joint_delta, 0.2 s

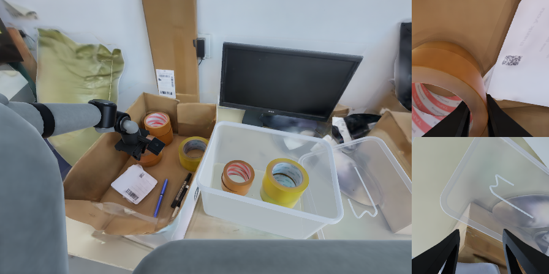R joints -91 109 -92 -115 -11 -30 -68, 266 -392 287, 0 0 -100, 89 46 0, 44. L joints -56 46 -74 -70 -15 -5 -57, 513 294 63, 0 0 -100, -93 37 0, 16. Torso joints 640. Base. Camera 64 58 620, 70 0 -72, 0 -100 0

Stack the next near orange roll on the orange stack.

R500500500500500500500501 L490508496478509503492484 B500500500
